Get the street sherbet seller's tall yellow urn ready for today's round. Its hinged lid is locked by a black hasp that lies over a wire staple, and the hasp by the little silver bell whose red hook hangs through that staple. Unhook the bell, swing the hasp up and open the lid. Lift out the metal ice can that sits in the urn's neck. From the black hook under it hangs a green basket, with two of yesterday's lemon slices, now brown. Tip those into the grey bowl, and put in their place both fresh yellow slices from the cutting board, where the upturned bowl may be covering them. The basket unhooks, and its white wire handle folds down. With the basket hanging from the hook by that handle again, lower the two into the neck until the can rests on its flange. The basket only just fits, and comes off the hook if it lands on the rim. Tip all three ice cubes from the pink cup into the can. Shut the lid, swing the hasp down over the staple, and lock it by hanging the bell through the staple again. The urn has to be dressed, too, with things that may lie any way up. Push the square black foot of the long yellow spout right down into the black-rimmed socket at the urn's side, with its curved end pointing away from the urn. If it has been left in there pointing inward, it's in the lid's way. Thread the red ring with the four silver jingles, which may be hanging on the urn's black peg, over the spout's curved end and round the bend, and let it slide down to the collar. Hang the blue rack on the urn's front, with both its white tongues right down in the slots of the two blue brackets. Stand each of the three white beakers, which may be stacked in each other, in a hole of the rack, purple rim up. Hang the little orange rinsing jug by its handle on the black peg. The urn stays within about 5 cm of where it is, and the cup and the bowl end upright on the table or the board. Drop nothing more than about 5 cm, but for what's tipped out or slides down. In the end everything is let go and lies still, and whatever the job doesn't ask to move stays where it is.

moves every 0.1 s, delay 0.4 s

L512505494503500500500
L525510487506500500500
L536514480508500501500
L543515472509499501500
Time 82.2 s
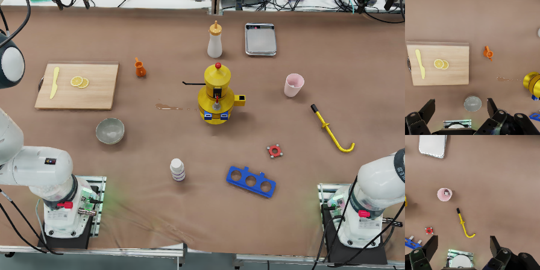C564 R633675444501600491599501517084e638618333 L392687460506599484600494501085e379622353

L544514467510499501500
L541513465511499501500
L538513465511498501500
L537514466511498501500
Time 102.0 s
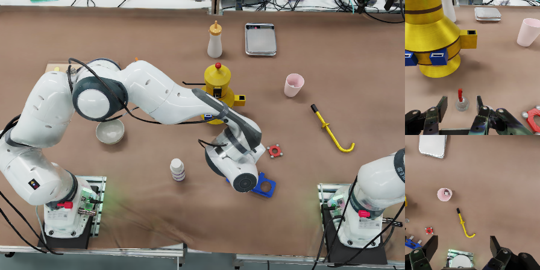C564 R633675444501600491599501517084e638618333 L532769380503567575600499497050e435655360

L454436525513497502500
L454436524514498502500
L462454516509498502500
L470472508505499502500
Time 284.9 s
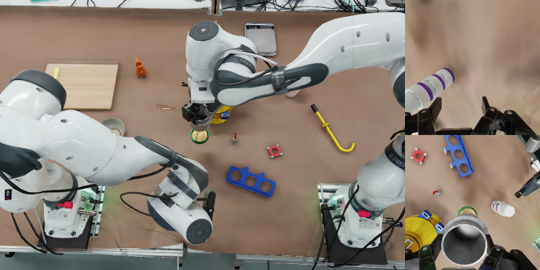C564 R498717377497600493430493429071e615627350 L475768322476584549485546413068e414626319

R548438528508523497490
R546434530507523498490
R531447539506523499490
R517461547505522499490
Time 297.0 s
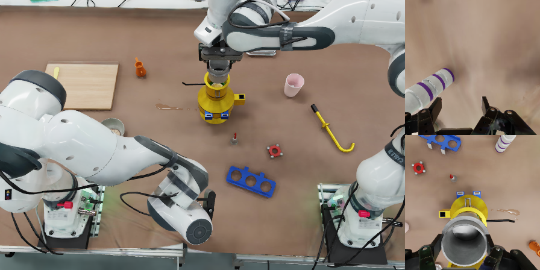C564 R513711419499600500400499500070e618632360 L475768322476584549485546413068e414626319

R497504506
R497504506
R497504506
R497504506
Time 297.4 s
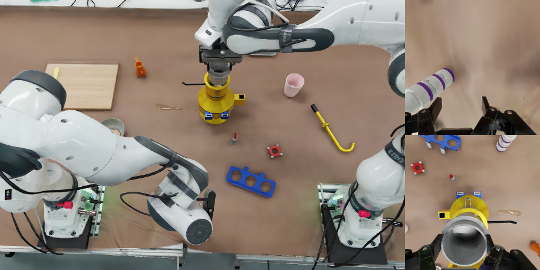C564 R513714419499600499400499500070e618632360 L475768322476584549485546413068e414626319

R497504506
R497504506
R497504505
R496504503
R496503501
R496502501
R496501500
R496501500
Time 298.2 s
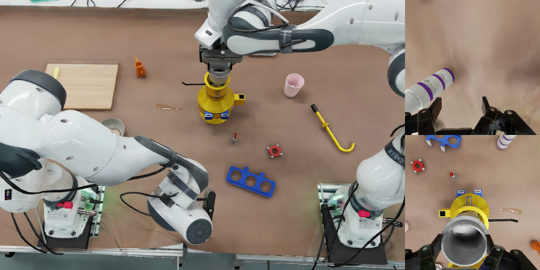C564 R513714420500600501400500500071e618632361 L475768322476584549485546413068e414626319

R496501500
R496501500
R496501500
R496501500
R496500500
R497499500
R497498500
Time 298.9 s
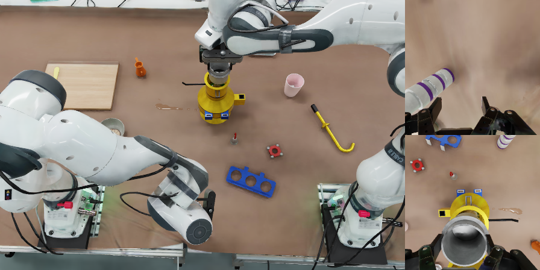C564 R513714421500600501400500500071e618632361 L475768322476584549485546413068e414626319

R498497501
R498497501
R498497501
R498497501
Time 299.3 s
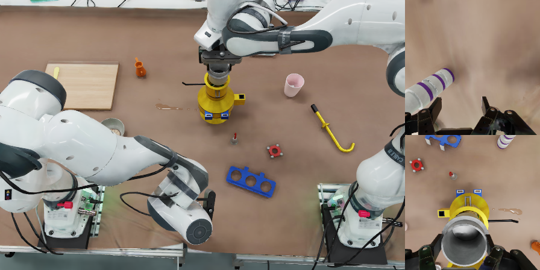C564 R513715420500600501400500500071e618632362 L475768322476584549485546413068e414626319

R497500501
R497502501
R498503501
R498502501
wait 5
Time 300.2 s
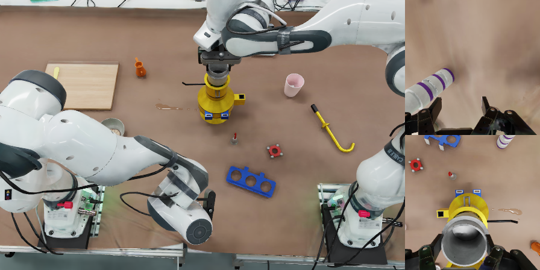C564 R512716420500600501400500500071e618633362 L475768322476584549485546413068e414626319

hold
hold
hold
hold
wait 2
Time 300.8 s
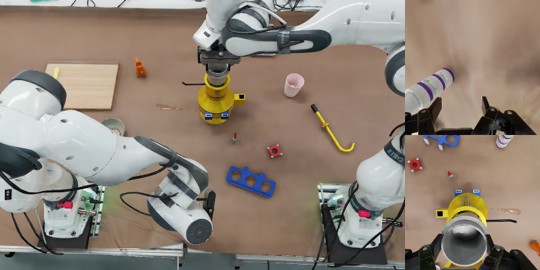C564 R512716421499600501400499500071e618633362 L475768322476584549485546413068e414626319

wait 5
R501503500
R501506500
R501510500
R501513500
R501518499
R500522499
R500523498
R500523498
R500519498
R500514498
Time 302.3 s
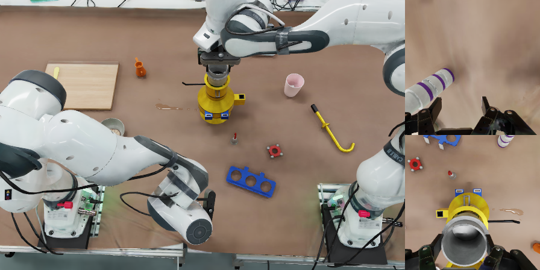C564 R512719421500600500400500500071e617634363 L475768322476584549485546413068e414626319

R501511498
R501511498
R501512498
R501513498
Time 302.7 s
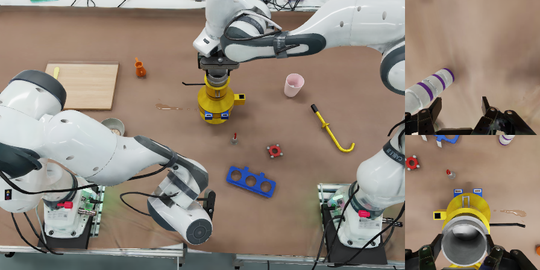C564 R512724421500600500400500500071e617635365 L475768322476584549485546413068e414626319

R501512498
R500510498
R500507498
R500505498
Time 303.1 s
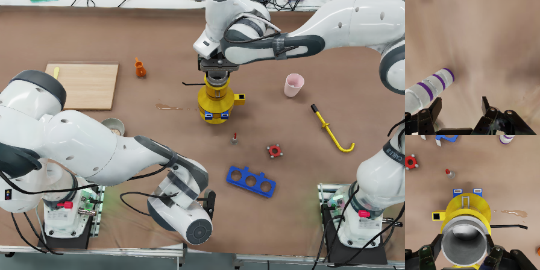C564 R512726421500600500400500500071e617636365 L475768322476584549485546413068e414626319

R501504498
R501503499
R502503499
R502502499
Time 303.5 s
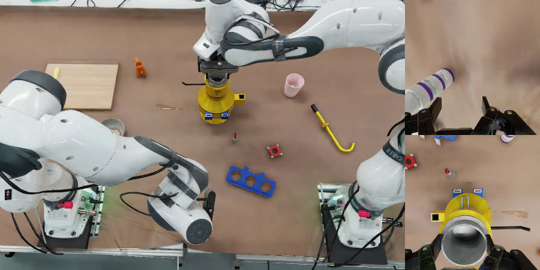C564 R512728421500600500400500500071e617636366 L475768322476584549485546413068e414626319

R502502499
R502502499
R502502499
R502501499
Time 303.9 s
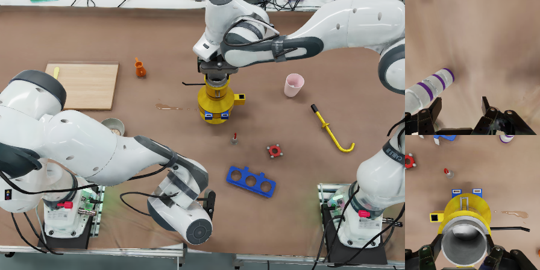C564 R511729421500600500400500500071e617636366 L475768322476584549485546413068e414626319

R502500500
R502500500
R502500500501500501514
R502500500501500501514
R502500500501500501514
R503500500501500500512
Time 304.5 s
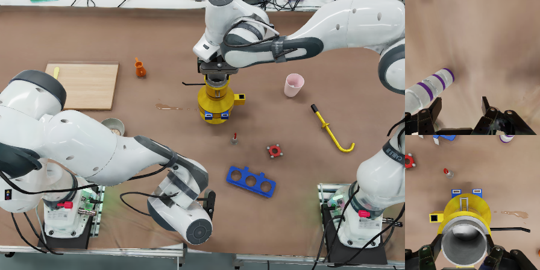C564 R511729421500600500400500500071e617636366 L475768322476584549485546413068e414626319

R506500499
R507500499
R506500499
R506499500
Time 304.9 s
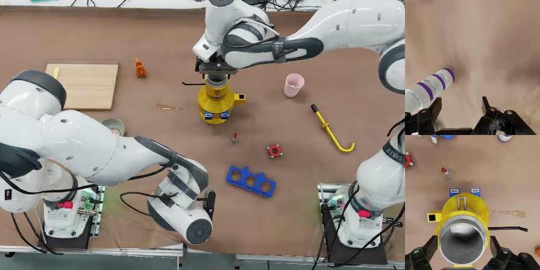C564 R510729421498600501400498500084e617636366 L475768322476584549485546413068e414626319

R506499500
R506499500
R506499500
R506485500
R506470499
R510458498499501500500
R514451495497502500500
R526466491493506502500
R537485489491508503500
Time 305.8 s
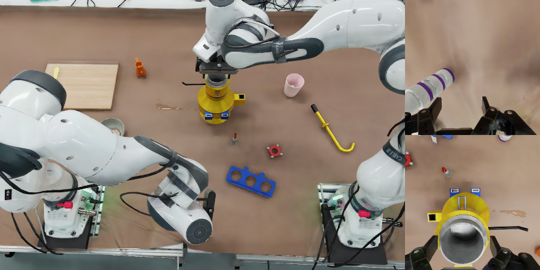C564 R511728421498600501400498500084e617635365 L475768322476584549485546413068e414626319

R546503488490509503500
R538509490492506502500
R537512489493506503500
R536512486493507504500
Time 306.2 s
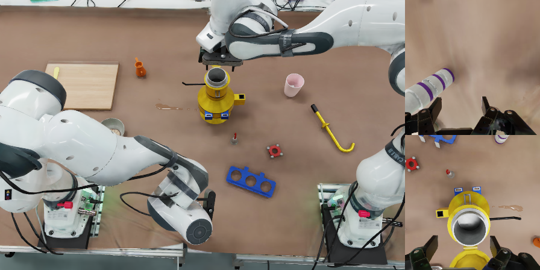C564 R515717421497600501400497505084e620631360 L475768322476584549485546413068e414626319

R540511485492509505500
R532507489495507504500
R535507491495507504500
R534507489495508504500
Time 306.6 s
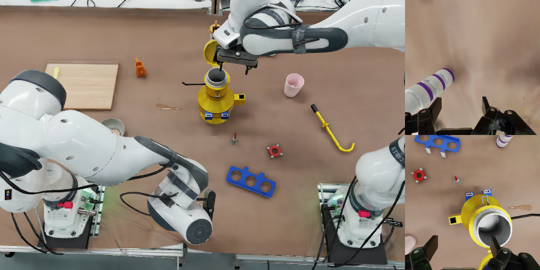C564 R527721420495600493401496515084e626627355 L475768322476584549485546413068e414626319

R538508489494509505500
R530504492497506504500
R531505493497506504500
R531505492496507504500
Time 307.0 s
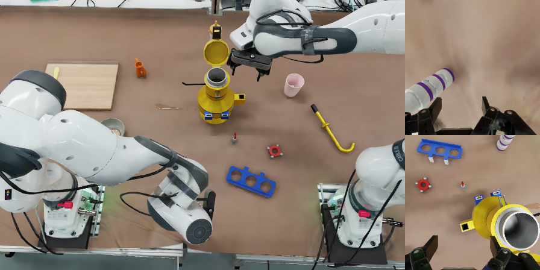C564 R538725417490599487404493526084e629623347 L475768322476584549485546413068e414626319

R535507491495509505500
R527503495497506504500
R528504499497507505500
R527505501496508506500
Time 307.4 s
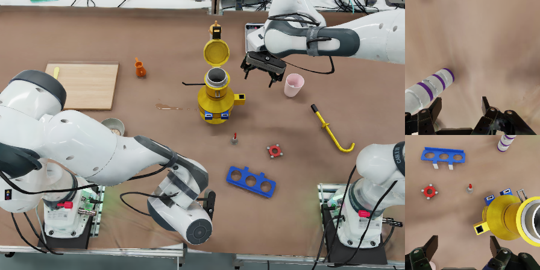C564 R549730415485597481407492536084e627620337 L475768322476584549485546413068e414626319

R530508503494510507500
R520504503495506506500
R516506511495506507500
R511508518495507508500
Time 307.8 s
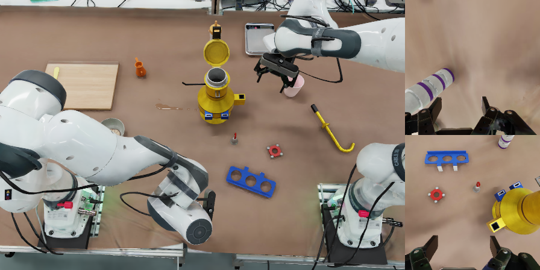C564 R560734413481596478411493546084e625619331 L475768322476584549485546413068e414626319

R511512525493509510500
R503510521493506510500
R503514524491507510500
R504516528491507510500
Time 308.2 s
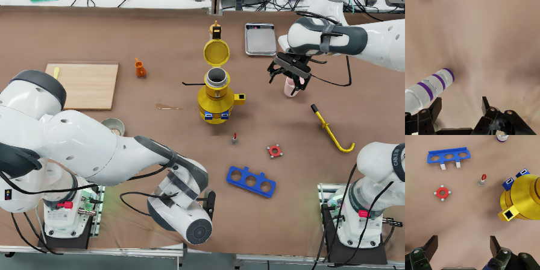C564 R572738415477594476417494555084e626619331 L475768322476584549485546413068e414626319

R506517534491509510500
R500511529492507509500
R502513531491507510500
R504514533491508509500
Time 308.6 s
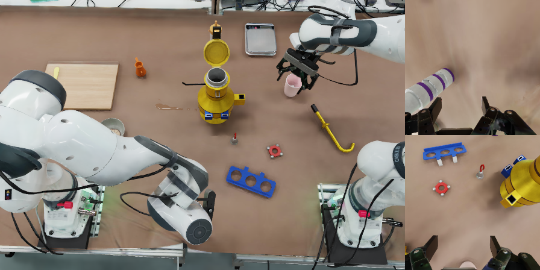C564 R580743420471592475423493564084e631619337 L475768322476584549485546413068e414626319

R508517538491510509500e532526550
R503513532493507508500
R504515533492507509500
R504517533492508508500
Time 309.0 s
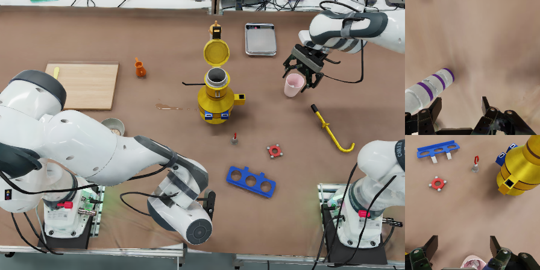C564 R586748426464589473430494571084e640622348 L475768322476584549485546413068e414626319

R506518534491508508500
R503516529492506507500
R502515527492505507500
R499513523492504506500
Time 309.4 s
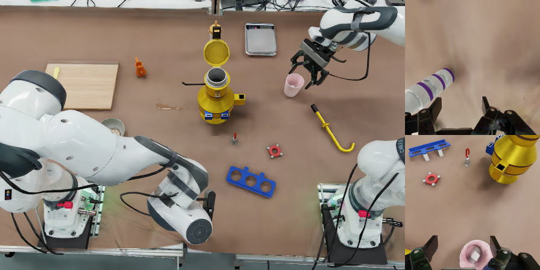C564 R593753434457586472438494579084e647627356 L475768322476584549485546413068e414626319

R499511521493504506500
R498509519494503505500
R497507517494502505500
R495506514495501504500
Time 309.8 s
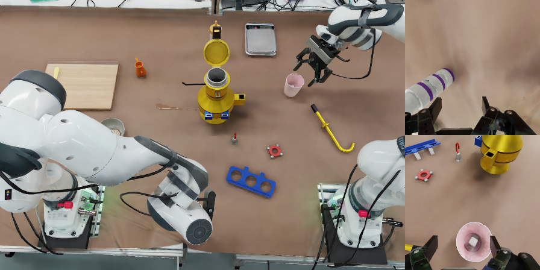C564 R599758441451583472446496584084e653632363 L475768322476584549485546413068e414626319

R495505513495500504500
R494505512495500504500
R494506511495500504500
R495506511496500504500
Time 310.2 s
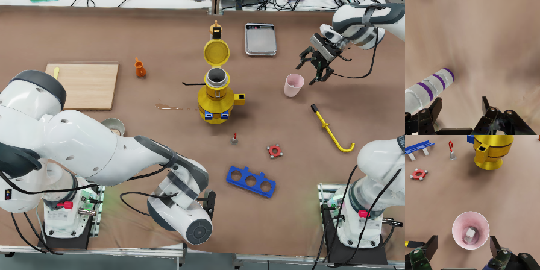C564 R602761445447580473451498587084e657636367 L475768322476584549485546413068e414626319

R493505509496499504500
R492504507496499503500
R490502506497498503500
R490502505497498503500
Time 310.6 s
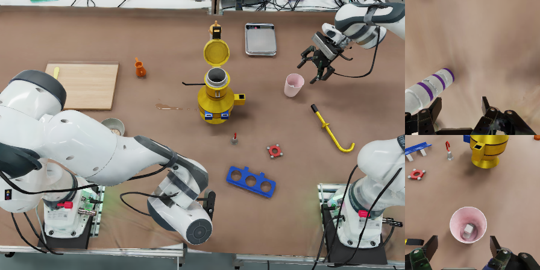C564 R603762447445579473454499589084e658638369 L475768322476584549485546413068e414626319

R490501505497498503500
R490502504497498503500
R490502504497497503500
R490502504497497503500
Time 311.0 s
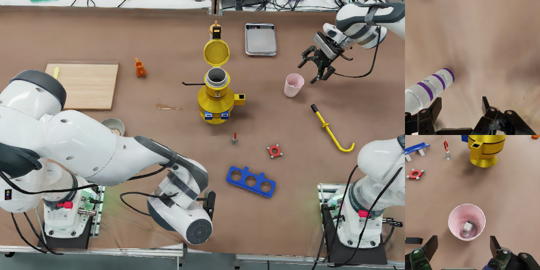C564 R604763448445579473455499589084e659639370 L475768322476584549485546413068e414626319

R490502504497497503500
R490502505498498503500
R490502505498498503500
R491502506498498503500
R493501505498498502500
R494500505
R495500505
R495500505
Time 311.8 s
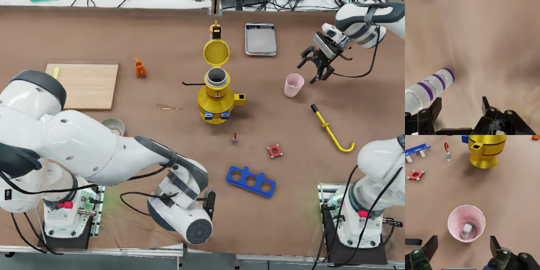C564 R603763448444578472454500589084e659640370 L475768322476584549485546413068e414626319

R495500505
R495500505
R496501503
R498501502
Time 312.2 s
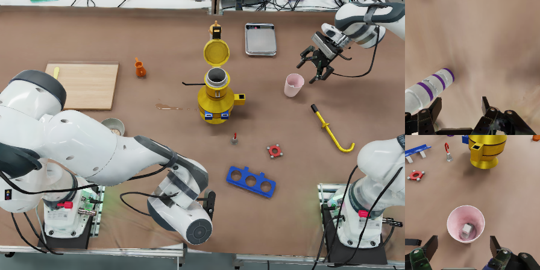C564 R603763448444578471453500588084e659641371 L475768322476584549485546413068e414626319

hold
hold
hold
R500498498
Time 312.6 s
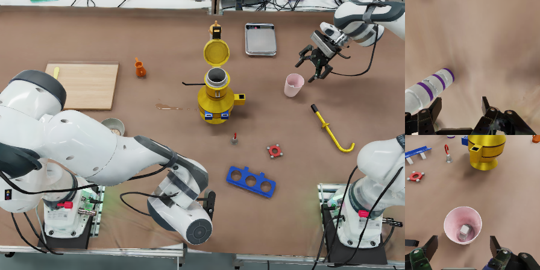C564 R602763450444577469453500588084e659642373 L475768322476584549485546413068e414626319

R500498498
R500498498
R495507493
R490514488
R487519485
R487522486
R488521489
R490518491
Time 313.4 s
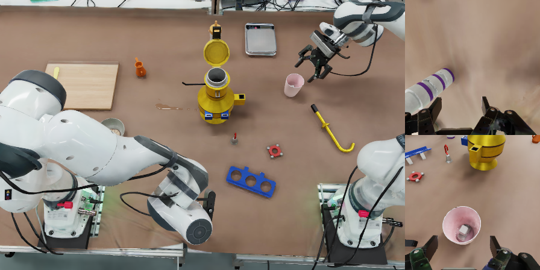C564 R601764450443576469452500588084e660643373 L475768322476584549485546413068e414626319

R492514493
R494512494
R495511495
R496509495
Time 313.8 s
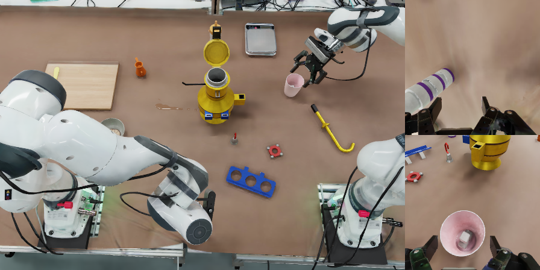C564 R597769446444576468451501587084e659644375 L475768322476584549485546413068e414626319

R496509495
R496510495
R496509496
R498507496
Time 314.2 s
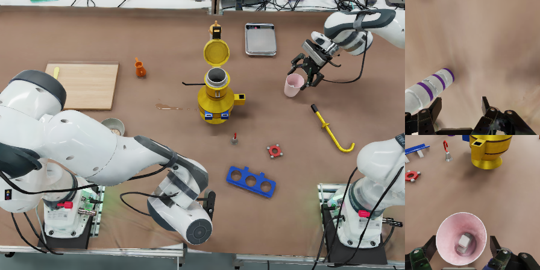C564 R595772445443576468451501587084e659645376 L475768322476584549485546413068e414626319

R499505497
R500504497
R500504498
R500504498
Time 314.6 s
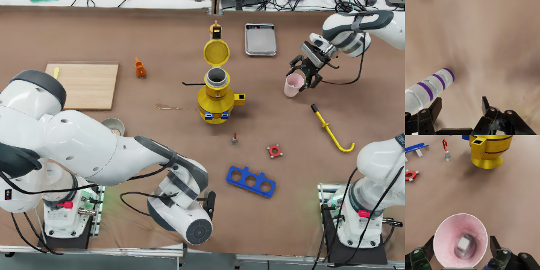C564 R594773445443576468451501587084e659645376 L475768322476584549485546413068e414626319

R500504498
R500504497
R500504497
R500503497
R500502497
R500501498
R500501498
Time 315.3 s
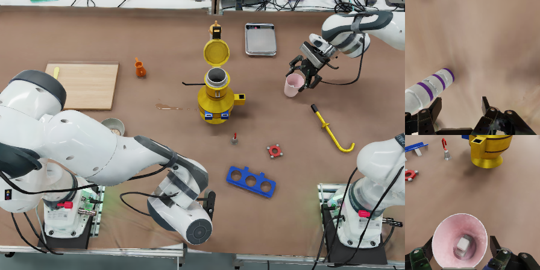C564 R594774445443576468452501588084e659646376 L475768322476584549485546413068e414626319

R500501498
R500501498
R500501498
R500500498
R500499498
R500498498
R500497499
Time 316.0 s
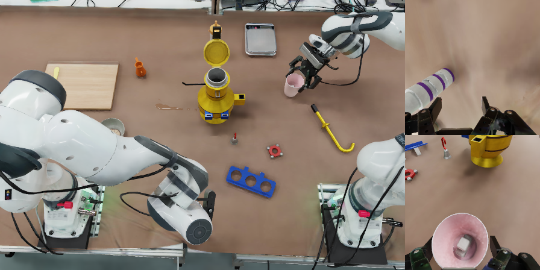C564 R594774444444576468452501588084e659646376 L475768322476584549485546413068e414626319

R500497499
R500497499
R500497499
R500497499
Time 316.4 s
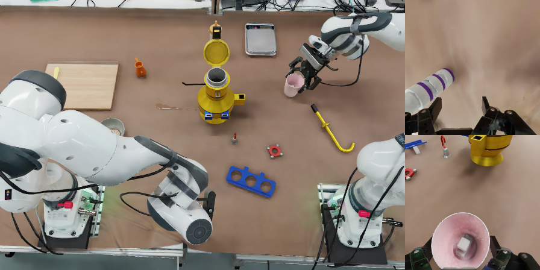C564 R594775444444577469452501588084e659646376 L475768322476584549485546413068e414626319

R500497499
R500497499
R500497499501501501460
R500496499501501501460
R500496499500500501460
R501496498500500501460
R501496499500500501460
R501496499500500501460
R501496499
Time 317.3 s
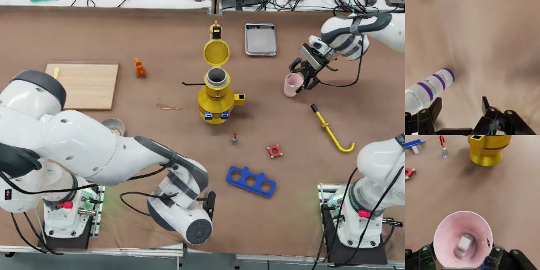C564 R594775444443577470453500588070e659646376 L475768322476584549485546413068e414626319

R501496499
R501496499
R501496499
R501496499
R500497498
R500497498
R499498498
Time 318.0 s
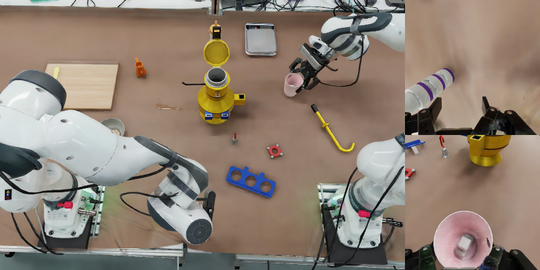C564 R594775444443577470453500588070e659645376 L475768322476584549485546413068e414626319

R499499498
hold
hold
hold
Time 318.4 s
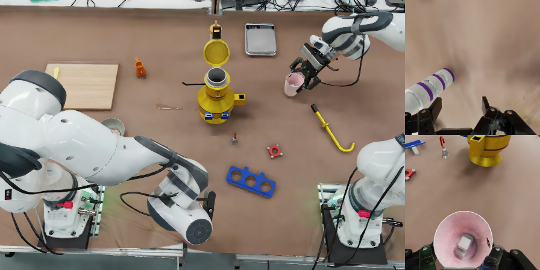C564 R594775444443577470453500589070e659645376 L475768322476584549485546413068e414626319

hold
R499485500
R500471500
R491459497502503497490
R483452494505507493490
R471452487507512488490
R463455482509516484490
R459458480511519482490
